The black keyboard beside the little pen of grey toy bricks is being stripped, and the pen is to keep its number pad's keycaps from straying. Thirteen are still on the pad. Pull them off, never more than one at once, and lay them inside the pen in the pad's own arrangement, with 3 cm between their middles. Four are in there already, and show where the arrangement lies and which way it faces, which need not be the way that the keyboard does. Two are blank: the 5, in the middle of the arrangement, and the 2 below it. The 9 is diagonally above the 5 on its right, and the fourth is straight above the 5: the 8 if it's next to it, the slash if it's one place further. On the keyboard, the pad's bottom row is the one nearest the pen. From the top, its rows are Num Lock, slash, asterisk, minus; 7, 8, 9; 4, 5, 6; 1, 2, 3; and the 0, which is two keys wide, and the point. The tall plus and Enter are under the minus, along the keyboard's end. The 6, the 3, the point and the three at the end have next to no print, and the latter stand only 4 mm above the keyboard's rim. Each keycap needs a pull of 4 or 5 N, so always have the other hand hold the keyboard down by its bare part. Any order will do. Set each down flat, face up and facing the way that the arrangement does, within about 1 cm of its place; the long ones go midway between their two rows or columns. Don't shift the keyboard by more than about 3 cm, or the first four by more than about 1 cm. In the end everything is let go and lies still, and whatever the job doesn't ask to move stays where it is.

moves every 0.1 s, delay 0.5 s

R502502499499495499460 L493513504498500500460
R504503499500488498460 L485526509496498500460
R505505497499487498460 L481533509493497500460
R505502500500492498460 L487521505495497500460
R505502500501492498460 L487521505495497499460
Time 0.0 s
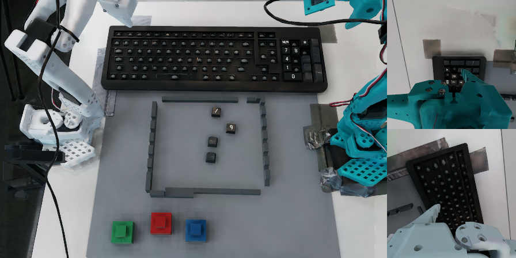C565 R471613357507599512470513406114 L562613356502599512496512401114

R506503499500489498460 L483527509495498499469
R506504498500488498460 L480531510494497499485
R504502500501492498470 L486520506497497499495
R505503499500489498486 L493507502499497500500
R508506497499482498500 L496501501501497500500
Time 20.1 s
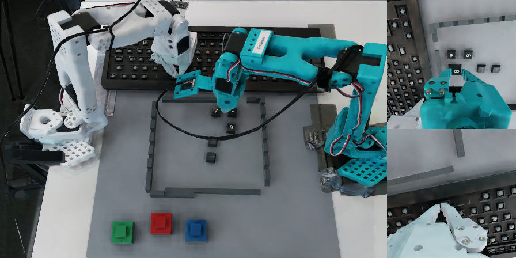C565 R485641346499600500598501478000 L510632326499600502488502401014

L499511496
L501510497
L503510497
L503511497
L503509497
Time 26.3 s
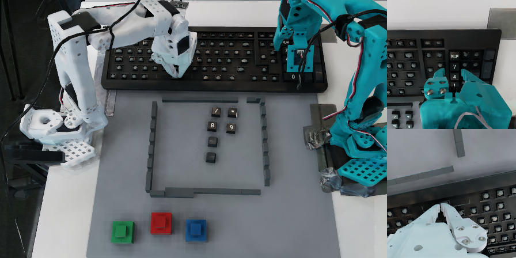C565 R485641346499600500598501478000 L540635358504600502600496496025

R500504500 L499509496498499499500
R500504500 L495506498500499500491
R500504500 L492504500501499500491
R500504500 L495502499500499500477
R500504500 L496503497499499500482
R500505500 L498502497499499500487
R500504500 L499502498499500500487
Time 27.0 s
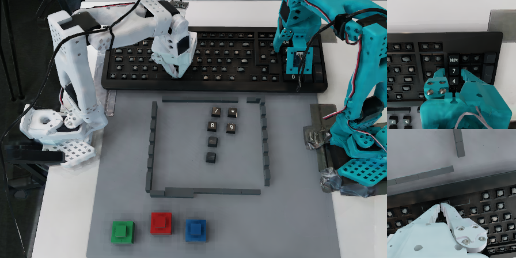C565 R485641346499600500598501478000 L540638359503600503600497495024

R500504500 L498501498499500500487
R500504500 L498501498
R500504500 L499502498
R500504500 L500496499
R500504500 L502491499499501500490
R500504500 L502491500
R500503500 L501490499
R500502500 L501488499
R500501500 L501489502
R500501500 L500489503
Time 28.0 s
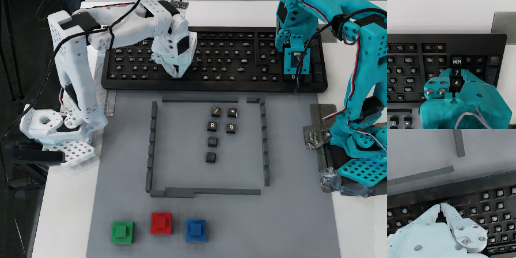C565 R485641346499600500598501478000 L539638359503600503600497496014

R500500500 L500489503
L500491502
L500494503
L500495503
L500496502
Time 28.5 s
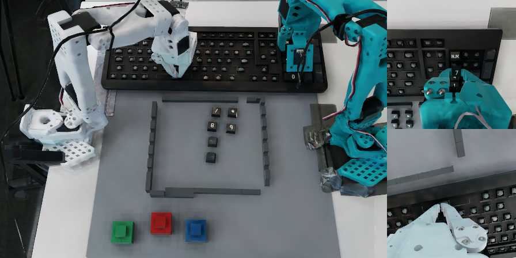C565 R485641346499600500598501478000 L540635358504600500600496496014

L500496502
L501496502
L500497501
hold
hold
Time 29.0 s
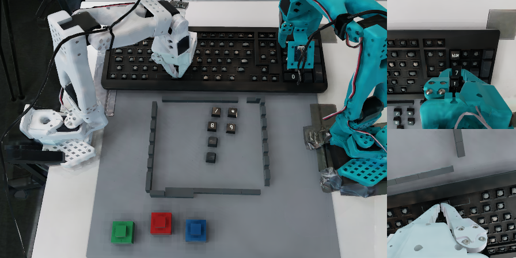C565 R485641346499600500598501478000 L540633358504600501600496496014

hold
hold
L489500490
L478499480500501500490
L483500485
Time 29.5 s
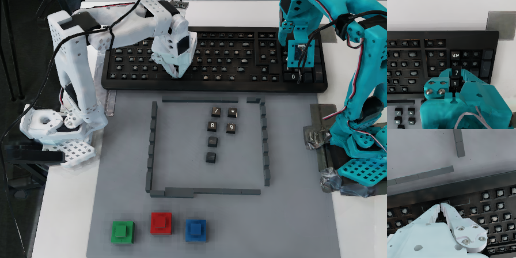C565 R485641346499600500598501478000 L540632358504600502600497496014

L483500486500500500490
L477501479
L472501474500499500490
L473501475
L472501475500500501490
L473501475
L473502475500499500490
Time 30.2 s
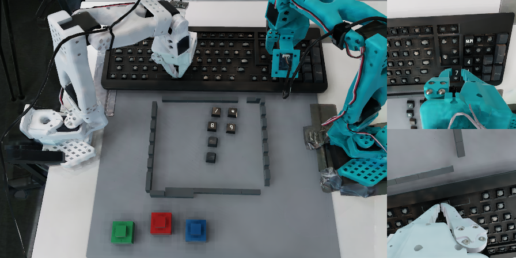C565 R485641346499600500598501478000 L532631351504600502600497492014

L472501476500500501490
L473502475
L473504475500500499490
L473507474
L475508475500500499490
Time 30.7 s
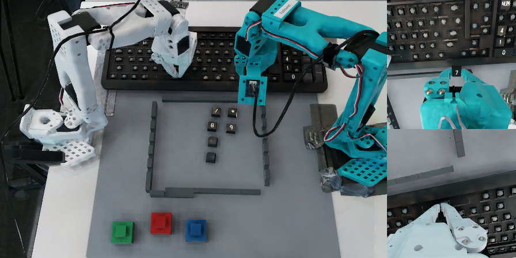C565 R485641346499600500598501478000 L517631339502600503599499490014

L485505484
L490510489
L489515489500501499490
L490516488
L491511491
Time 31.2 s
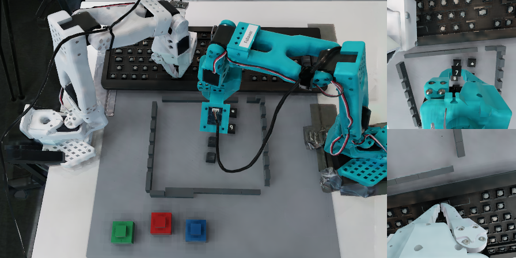C565 R485641346499600500598501478000 L503632328501600503599500487014

L496511495
L499511496
L501511497
L502511496
L502511496
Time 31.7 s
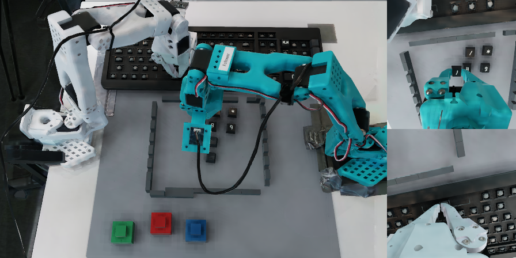C565 R485641346499600500598501478000 L497637322502600503599498486014

L502509497
L502504500500500499514
L502500502500501500507
L502500501
hold
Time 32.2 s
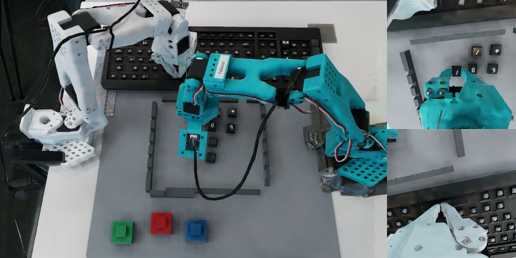C565 R485641346499600500598501478000 L496640321500600503599500486014

hold
hold
L501497500
L500492499
L500487499
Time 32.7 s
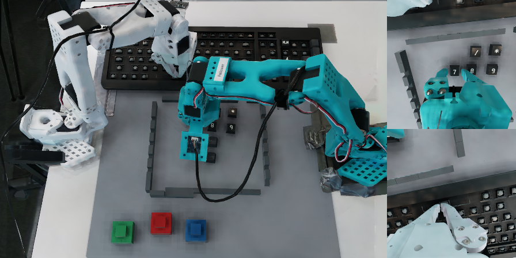C565 R485641346499600500598501478000 L496641321501600503599499486021

L500484500
L507481509500499500505
L515481516500498500505
L522488523500499500500
L526496525500499499500
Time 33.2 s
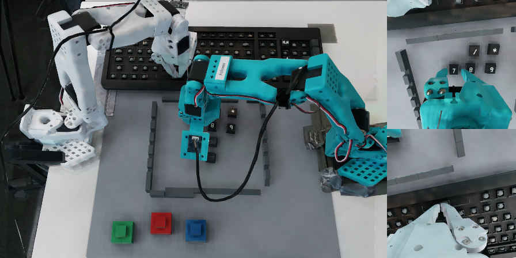C565 R485641346499600500598501478000 L497640321502600503599498486021

L526499526
L526499526500500500500
L527500527500499500500
L526500526
L526499526500500499500
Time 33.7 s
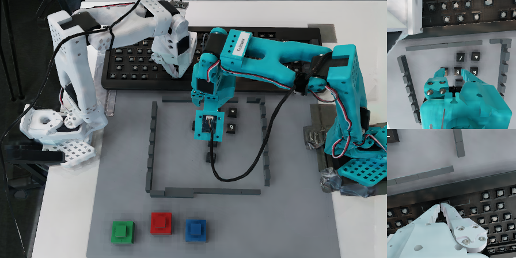C565 R485641346499600500598501478000 L503632327502600503599498489025

L527500525
L526500525500500499500
L526501525
L527502526500500499500
L525501525
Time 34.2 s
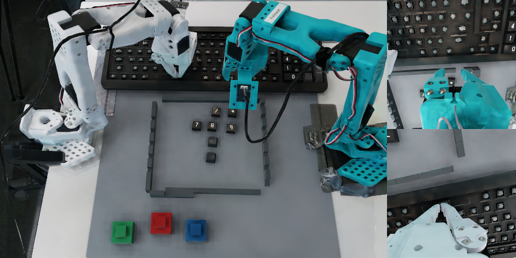C565 R485641346499600500598501478000 L516631340502600503600498492025

L516502515499500499500
L512504512
L513505512
L514505512
L511505510
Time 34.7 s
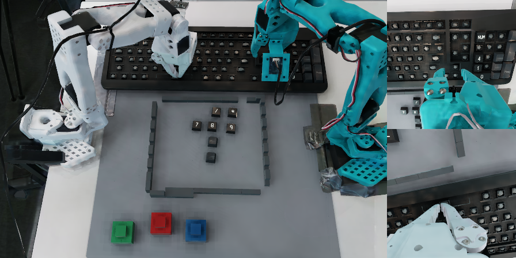C565 R485641346499600500598501478000 L530631352503600503600498494025

L509504508
L507503507500499500500
L506503506
L506503506
L507503507
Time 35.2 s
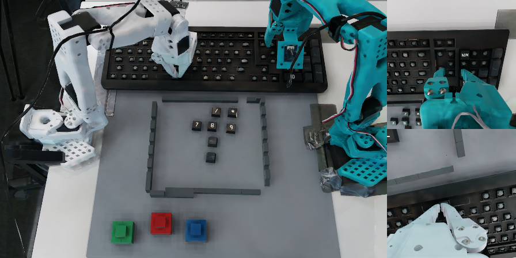C565 R485641346499600500598501478000 L536633358503600502600497495025

L507502507
L504502504
L502501502
hold
hold
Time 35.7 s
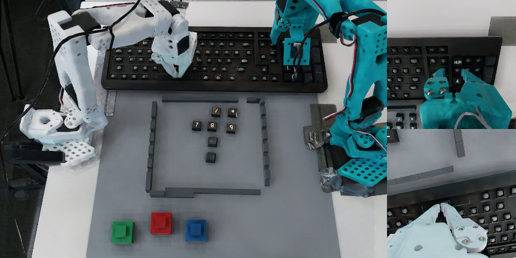C565 R485641346499600500598501478000 L539634361504600502600497496025

L501502501
L501502501
hold
hold
hold
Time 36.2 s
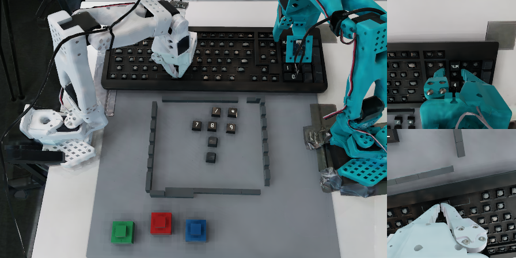C565 R485641346499600500598501478000 L540634362503600503600497495025

hold
R500503500 L501503501
R500506501 L502507502
R500505501 L500509499499500500500
R500504500 L499510495498500499500
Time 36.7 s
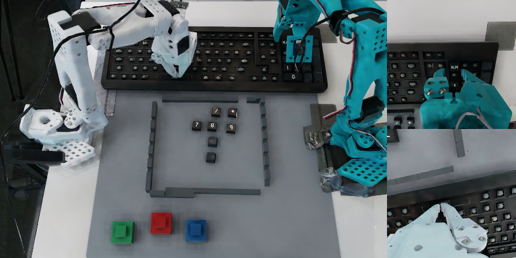C565 R485641346499600500598501478000 L540635363503600503600497495025

R500504500 L496507497499499500491
R500504500 L492504499500499500491
R500504500 L494502500500499500478
R500504500 L497502499499499500482
R500504500 L499502498499500500487
R500504501 L498502498499500500487
